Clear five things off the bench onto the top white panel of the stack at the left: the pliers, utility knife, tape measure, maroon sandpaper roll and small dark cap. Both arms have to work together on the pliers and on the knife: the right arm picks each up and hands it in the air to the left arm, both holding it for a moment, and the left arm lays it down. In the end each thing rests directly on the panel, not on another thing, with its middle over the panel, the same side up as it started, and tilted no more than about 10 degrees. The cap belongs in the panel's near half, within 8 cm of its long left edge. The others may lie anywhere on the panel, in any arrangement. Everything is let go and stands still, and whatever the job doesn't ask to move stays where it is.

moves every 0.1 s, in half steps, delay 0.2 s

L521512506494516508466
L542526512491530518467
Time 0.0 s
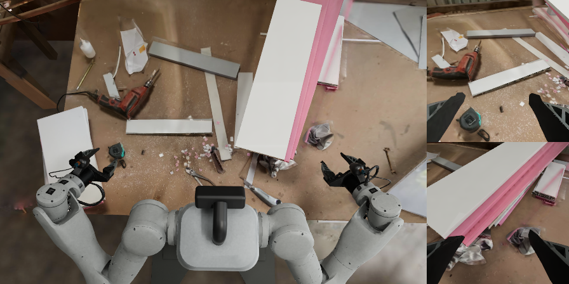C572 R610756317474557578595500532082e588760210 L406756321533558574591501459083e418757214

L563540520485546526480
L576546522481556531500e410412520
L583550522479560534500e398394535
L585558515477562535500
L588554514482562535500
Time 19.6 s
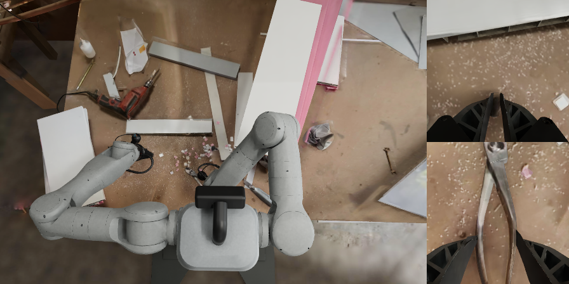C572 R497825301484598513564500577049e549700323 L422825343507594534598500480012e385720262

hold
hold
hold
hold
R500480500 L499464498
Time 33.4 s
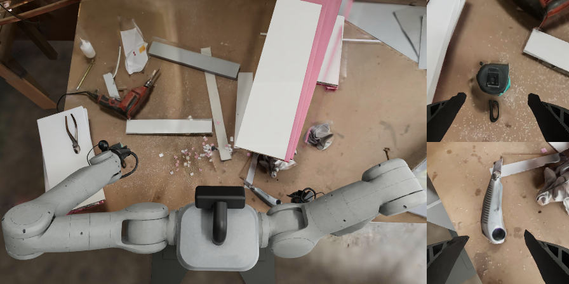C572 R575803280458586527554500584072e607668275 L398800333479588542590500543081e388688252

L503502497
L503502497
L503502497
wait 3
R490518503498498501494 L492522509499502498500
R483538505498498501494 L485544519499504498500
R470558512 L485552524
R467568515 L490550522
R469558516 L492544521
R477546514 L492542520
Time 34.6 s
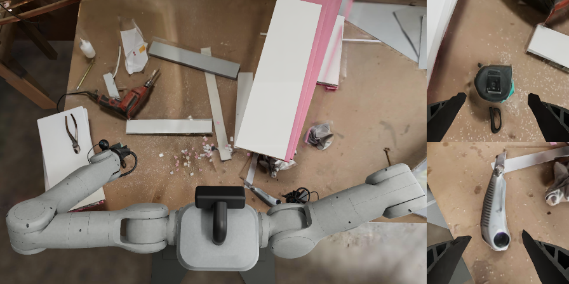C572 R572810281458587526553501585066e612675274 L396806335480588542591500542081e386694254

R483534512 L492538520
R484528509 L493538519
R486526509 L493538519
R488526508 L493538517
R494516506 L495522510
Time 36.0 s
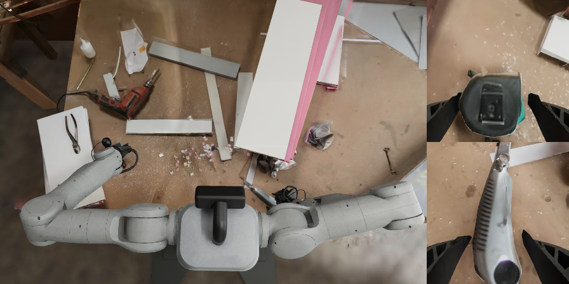C572 R565824285457587526554501584066e622693267 L392821342481588542591500542081e384710258

R500500500500500500460 L500500500500500500460
R499500498500500500460 L500500500500500500460
R499500498500500500460 L498500501500500500460
R500500500500502500460 L498500501500500500460
hold
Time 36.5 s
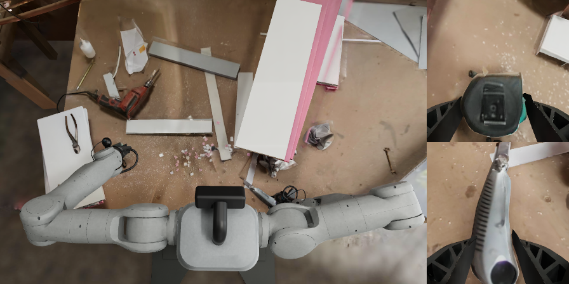C572 R565824286457586526553500585042e622693268 L393821343481588543591500541066e384710258

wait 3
R490468509500498500490 L500478500
R481438519 L500458500
R441438538501476496490 L499436503
R410454548497454490490 L497426505
R382472559499446492490 L497416505
R375492555502446493490 L497410505
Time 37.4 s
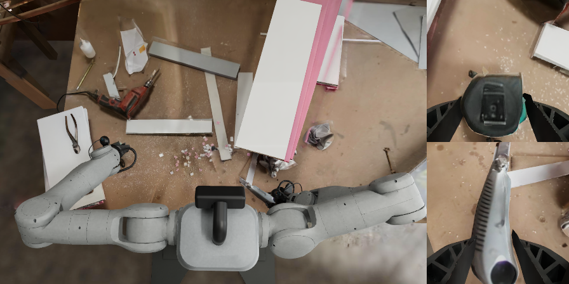C572 R558816289458589520544501590042e618687272 L393814342482589542591500541066e385703257

R367496543501458497490 L496408508
R363500538499466496490e448568639 L496408508
R345494529500476500490e417552659 L480412496
R335486521499486504490e398546648 L463418484
R354476524500492506490 L436448464501496504490
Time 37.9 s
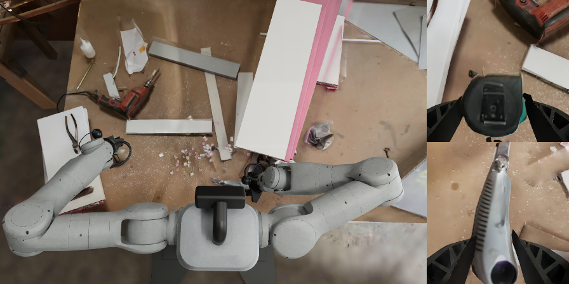C572 R531814301461592505512500599042e615700287 L393793342482589542591499541066e388688252

R376472540501496504490 L420476452
R381464555502496506490e404488568 L408494443
R385460562502496508490e403470558 L406496442501496502490
R391456573506496506490 L408506443501494502490
R393454572504496507490 L409514445501494502490e509484501
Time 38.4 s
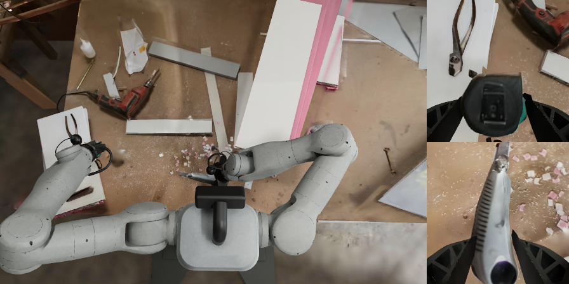C572 R497808309458591501507502600042e591704313 L377785332482589542591499541066e394675245

R392452570502496506490 L434540458e494506514
R393454572502496506490e404460522 L451564465
R390452571504498507490e400456515 L484566482
R397454577506498506490 L496550493
R409460563502498506490 L502532499
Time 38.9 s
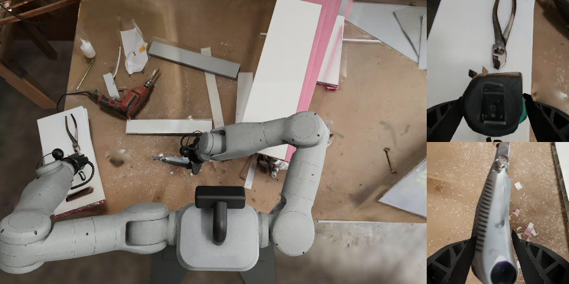C572 R470798325453588500504502600042e570698321 L360794322480588542590500543066e394675246

R422466552e430480499 L499526498
R458482526e455482498 L499514498
R486490515 L499504498
hold
hold
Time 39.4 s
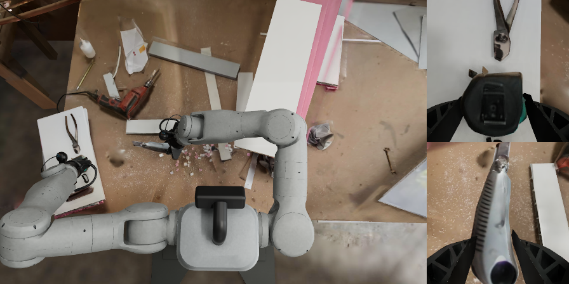C572 R453790336451587501503501600042e554694321 L360801321480589542590499543066e392680248

hold
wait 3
L498500501500500500514
L498500501500500500505
L500502500
hold
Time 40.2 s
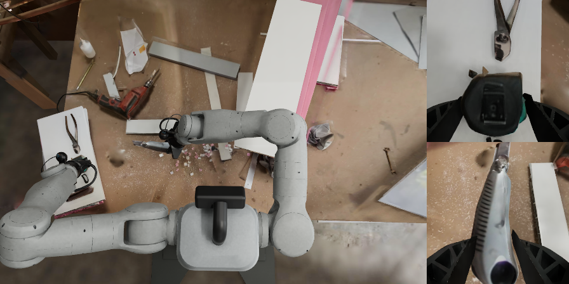C572 R453790337451587501503501600042e553694321 L360801321480589542590500544067e392680248

L502468499
L503432501
L528412516504528499500
L555414522506552498500
L566442521504564499500
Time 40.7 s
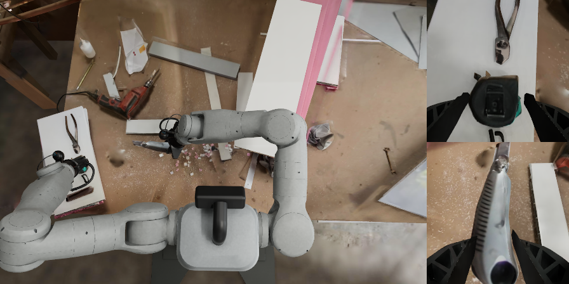C572 R453790337451587501503501600042e553694321 L361792321482589543592499540071e394675246

L569464524504568499500
L572480523503568497500
L571482524503568497500
L573484525505570496500
L573482525505570496500
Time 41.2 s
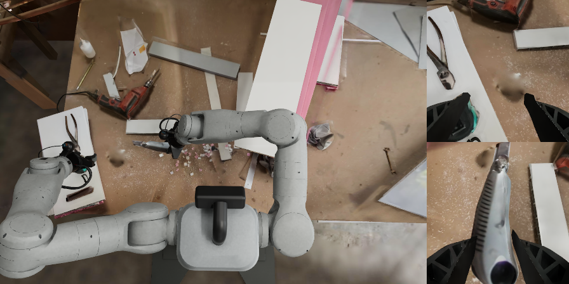C572 R453790337451587501503501600042e553694321 L379781327512587548598497481071e398669244

L574484522503568495500
L573484525503568497500
L575484524505570496500
L575484524504570494500
L575486524503570495500
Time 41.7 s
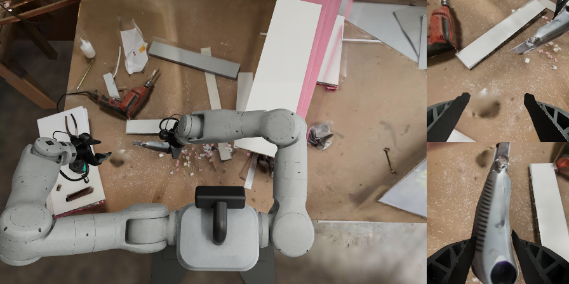C572 R453790337451587501503501600042e553694321 L398775333542585533567497426071e394675250

L578486526505570496500
L588498524504568494500
L595512522504568494500
L599548513502550493500
L601582499498538494500e520496588
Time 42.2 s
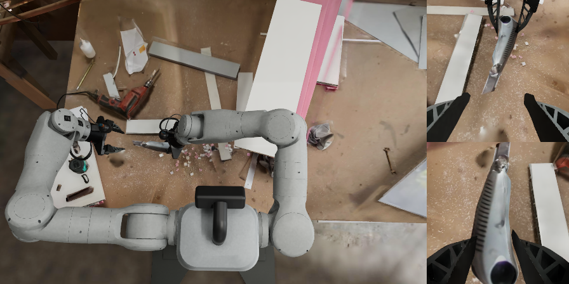C572 R453790337451587501503501600042e553694321 L418772338556583504509499400071e388689261

L581594483493522498500e521486573
L557582475492510501500
L532556483
L526540490
L515522493
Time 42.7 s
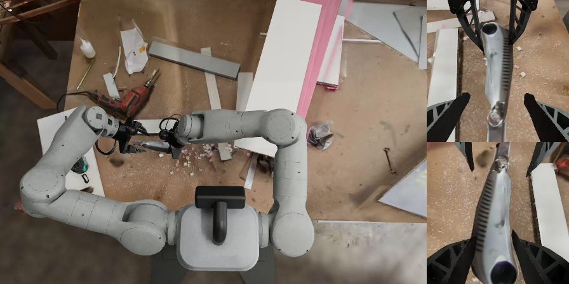C572 R453790337451587501503501600042e553694321 L436787339558581493487501401071e390694276

L504508494
hold
hold
hold
L500500500500500500460
L500500500500500500460
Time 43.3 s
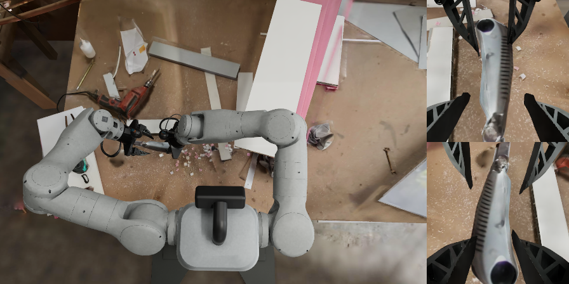C572 R453790337451587501503501600042e553694321 L439791338558581492487500401071e390694278

L500500500500500500460
L500500500500500500461
L501500497498500501470
L501500497498500501470
L499502498500500500470
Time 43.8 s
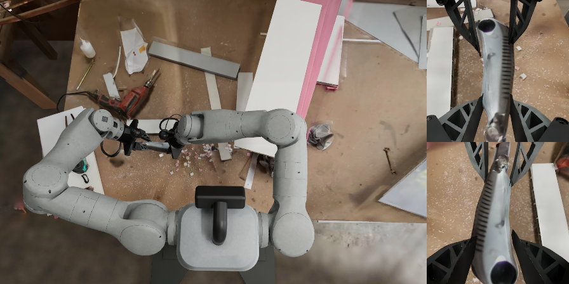C572 R453790337451587501503501600042e553694321 L439791338558581492487500401030e390694278

L501502497
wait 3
R500500500501500502531
R500500500501500502531
R502502499500498500527
R502504493499498498507e483476493
R509488495e490462489 L463494508
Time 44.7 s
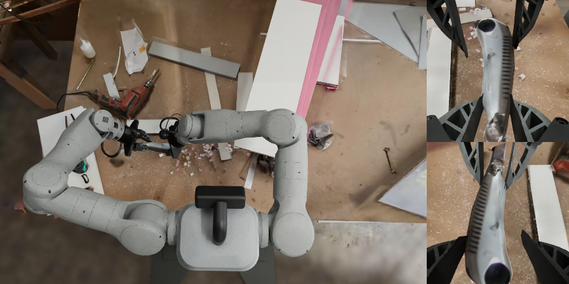C572 R453790338450586502503500600068e554693321 L439791338557581492486500401030e390694278

R522474497 L426490513
R535460497 L390490518500484500490
R544454492 L373492518500470500490
R558456492499504496500 L366494516500448500490
R570466488498506494500 L372494514503434501490
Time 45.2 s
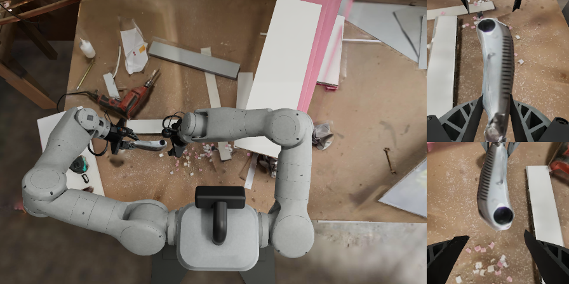C572 R457784337450587502503500600071e557686319 L423789339558582495492499400030e389696275

R575474486498506492500 L378492514504428499490e487700368
R577480486498506492500 L378484525508420498490e504700381
R575484486499504492500 L352484529506404500490e513702384
R573486485499504492500 L326488526506386500490e519712383
R559488487498504494500 L302490524506374500490e525720383
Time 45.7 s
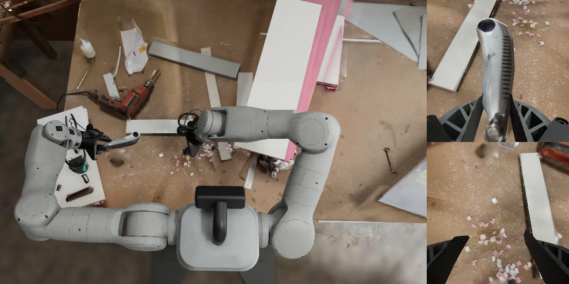C572 R474775336454589504508500600071e570677313 L398790340553583516532498405030e385704260

R547490489498504494500e540496481 L283492517506366500490e529732388
R527498491e525502492 L273494514506360498490e535742399
R508500493 L270498509506356498490e538750414
R502504493 L268500505507354496490e541756437
R503504495 L270504504506352494490e543756463
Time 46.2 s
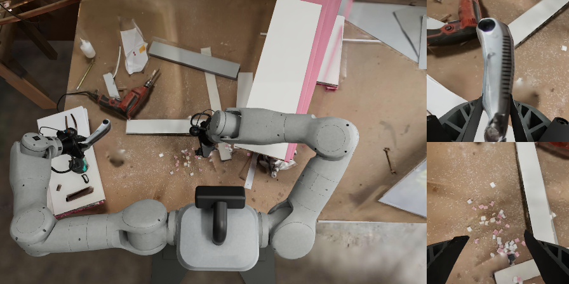C572 R485772335458590506512499599071e580674308 L372788343533584542577501437030e384705250

R502504493 L274524503506352492490e547758497
R502504493 L281546505506352492490e551758534
R502504493 L328584507505378490490e553748554
R503504495 L376616512505402488490e557734572
R503504495 L428622523504428486490e554704577
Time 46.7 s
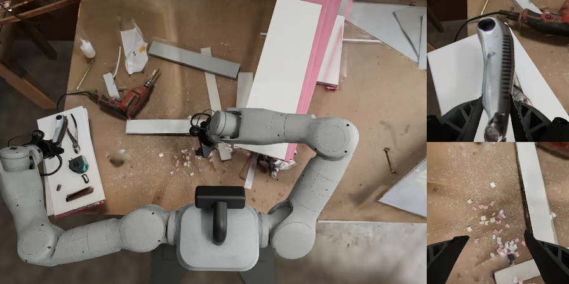C572 R485772334458590506511499599071e580674308 L338787342497583556600507495030e386718242

R503504495 L472616543503450484490e550670583
R503504495 L506590559506468486490e540626580
R503502495 L523554564506484487490e529578564
R501502496 L520512550508496493490
R501502496 L504494520
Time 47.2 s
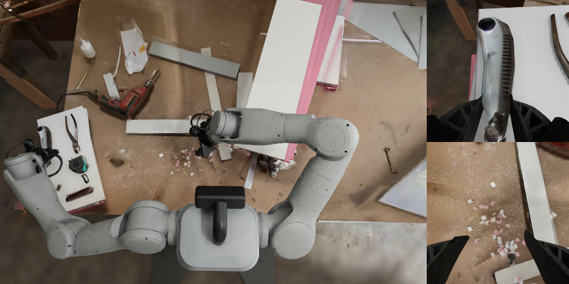C572 R486772334458590506511499599071e580674308 L325803340481584551595504530030e391741247

R501502496
R501504496
R501504496
R501502497
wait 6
L500500500500500500540
L500500500500500500540
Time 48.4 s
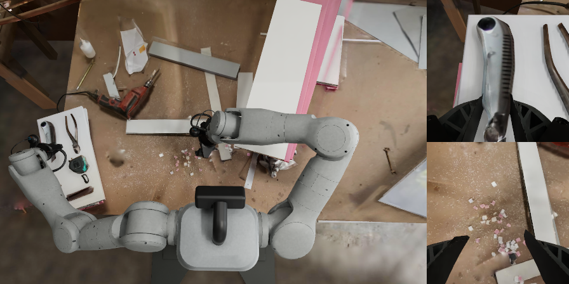C572 R486772334458591505511500599071e580674308 L326804344482582554595501531030e393745251

L500502500500500500540
L499502498500500500527
L501466497499500498512
L503428495499500498505
L519402469503500501500
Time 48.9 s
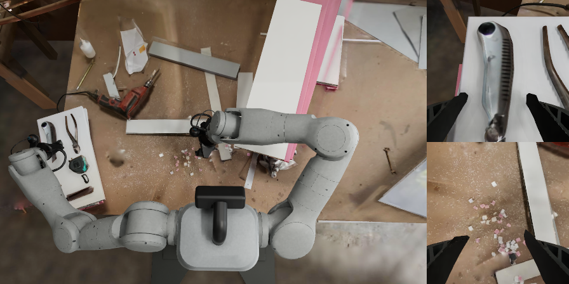C572 R486772334458591505511500599071e580675308 L326803344482582554595501531079e393745249

L538406435503500503500e509486405
L554434401503498503500e519466362
L563456383503498503500
L567470369499498503500
L565464370501496502500e569464367
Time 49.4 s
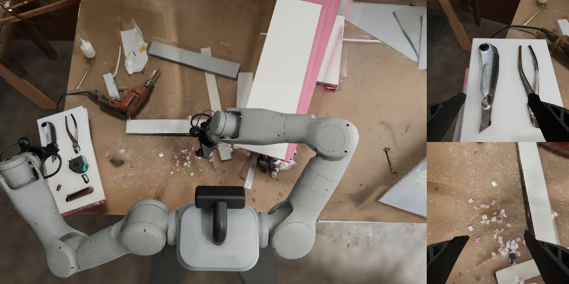C572 R486773334458591505511500599071e580675308 L335780333480578559595499532081e395740232

L565460376503498503500
L564458379503496503500
L556464394503496501500
L548468413503498501500e580440422
L526484450e545446452
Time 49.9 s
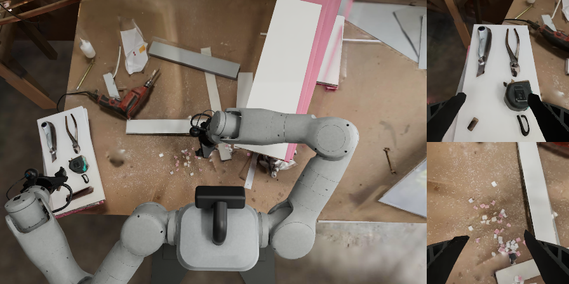C572 R486773334458591505511500599071e580675308 L352768305477575562594500534081e412734202

L505504471
L502506493
L501504497
hold
hold
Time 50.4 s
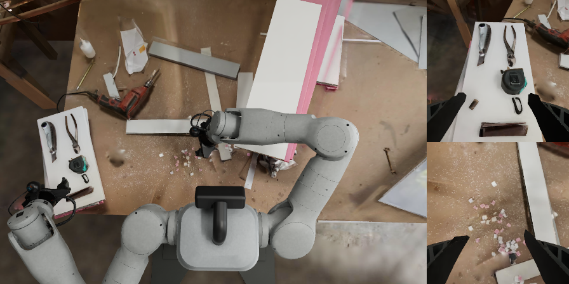C572 R486773334458591505511500599071e580675308 L356765296476574563594501534081e421728194

hold
hold
hold
hold
hold
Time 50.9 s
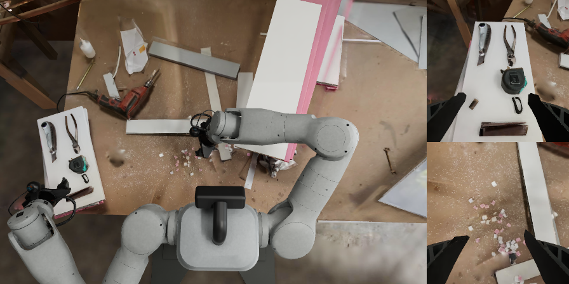C572 R486773334458591505511500599071e580675308 L356765296477574562594501534081e421727193

hold
hold
hold
hold
hold
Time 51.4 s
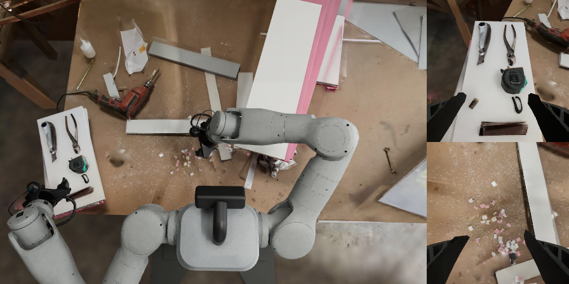C572 R486773334458591505511500599071e580675308 L356765296477575562594501534081e421727193

done
